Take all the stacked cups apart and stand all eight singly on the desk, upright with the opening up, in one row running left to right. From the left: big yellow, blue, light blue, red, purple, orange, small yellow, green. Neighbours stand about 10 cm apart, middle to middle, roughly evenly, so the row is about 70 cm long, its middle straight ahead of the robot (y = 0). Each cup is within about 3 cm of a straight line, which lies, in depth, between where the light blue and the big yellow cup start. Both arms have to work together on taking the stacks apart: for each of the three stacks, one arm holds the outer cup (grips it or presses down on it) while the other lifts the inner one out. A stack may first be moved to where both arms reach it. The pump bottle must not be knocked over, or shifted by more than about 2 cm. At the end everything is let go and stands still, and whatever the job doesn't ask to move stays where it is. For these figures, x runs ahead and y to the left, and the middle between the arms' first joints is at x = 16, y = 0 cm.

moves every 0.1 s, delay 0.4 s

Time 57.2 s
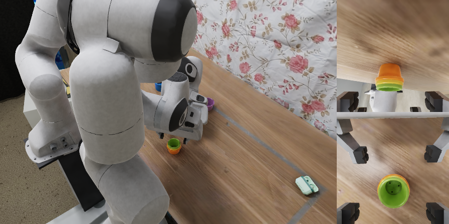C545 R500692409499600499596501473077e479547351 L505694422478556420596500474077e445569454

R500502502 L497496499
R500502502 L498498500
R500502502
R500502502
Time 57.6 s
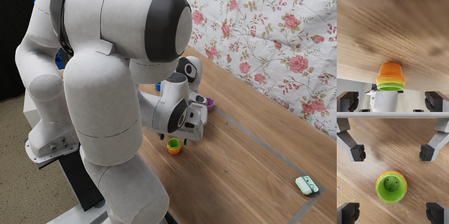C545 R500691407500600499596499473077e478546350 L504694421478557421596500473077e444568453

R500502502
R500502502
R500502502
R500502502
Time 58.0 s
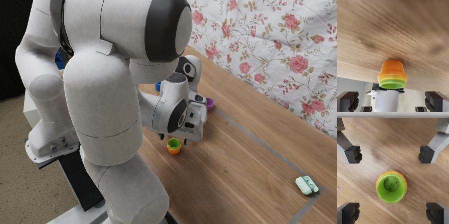C545 R500691407500600500596499473077e478546350 L503693421478558422596500473077e443567452

R500501502
R500501502
hold
hold
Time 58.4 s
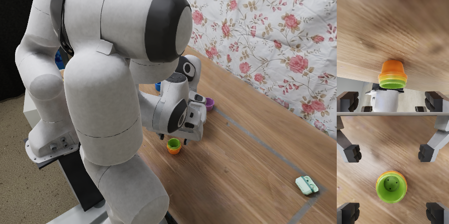C545 R500691407500600499596500473077e478546350 L503693421478558421596500473077e443567453

hold
hold
hold
hold
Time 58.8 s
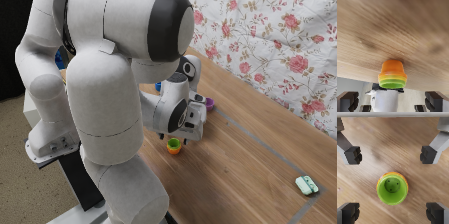C545 R500692408500600500596500473077e479546351 L503693421478558421596500473077e443567453

hold
L502499500
L502499500
hold
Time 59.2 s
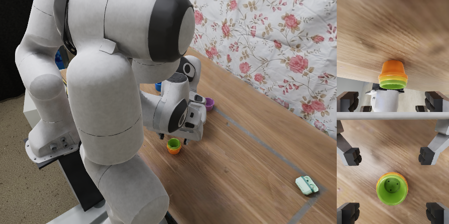C545 R500692408499600500596500473077e479547351 L503693421478558421596500473077e443567453

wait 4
R501505505 L499510498
R502511509 L498519495
R502515510 L497528491
R500517510 L497531487
R498517508501502502500 L497529486
R496513508 L499521489
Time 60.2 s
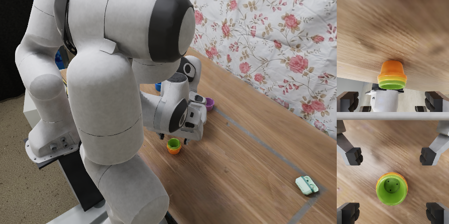C545 R501692408501600499597499474077e480547351 L503694421478557421596500473077e444568453

R495510507 L500516489
R495508506 L500511490
R496507505 L500509490
R497505505 L499507492
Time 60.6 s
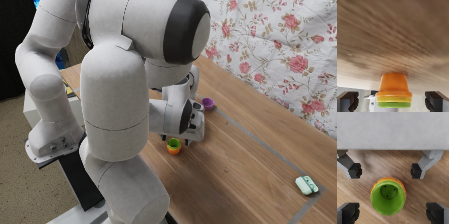C545 R502695409501600499597499474077e486549355 L502702418478556420596500474077e447572455

R497505505 L499506492
R497505505 L498506491
R497504505 L498505493
R496504504 L497504493
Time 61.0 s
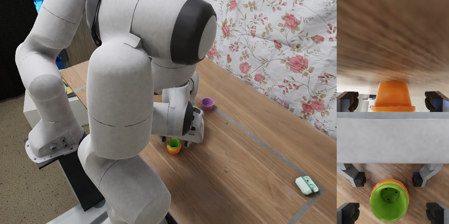C545 R502697410500600500597500474077e488550357 L502705415478556420597500474077e449574455

R496503504 L497504494
R497503504 L497504495
R497503505 L496503495
R497502505 L496503496
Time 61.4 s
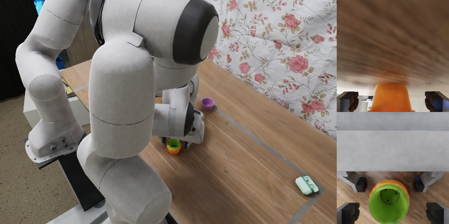C545 R502698410500600500597500474077e489551358 L502706413478556420597500474077e450575455

R497502505 L496503497
R497501505 L496503498
R497501504 L496502498
R497501504 L496502498502501500495
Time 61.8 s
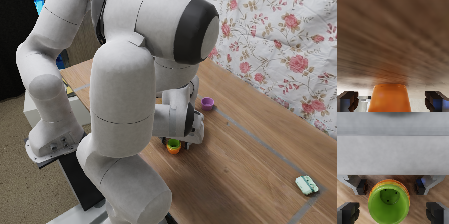C545 R502699410500600499597500474077e490551359 L502706412478556420597500474077e450575454

R498501502 L496502498501501500495
L497501499501501500494
L498500501501500500494
L498499503501500500494
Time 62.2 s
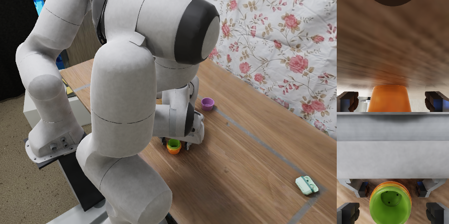C545 R501699411500600500596500474077e490551359 L502707412478556420596500474076e450576454

L499499503501500500494
L499498502500500500494
L500497501500500500494
L499497500500500500494
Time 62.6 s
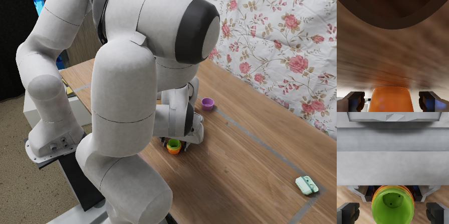C545 R501699411500600500596500473077e490551360 L501707411478557421596500473060e451576453

L500497500500500500494
L499498500500500500494
L499498500500500500494
L499499500500500500495
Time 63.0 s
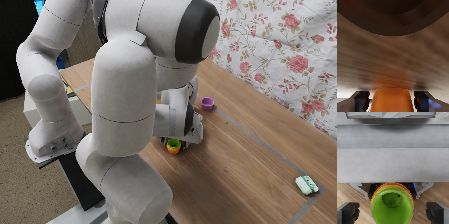C545 R501700411500600500596500473077e490551360 L501708411478557421596500473049e451575453

L500499500500500500495
L500500500500500500507
L500500500
hold
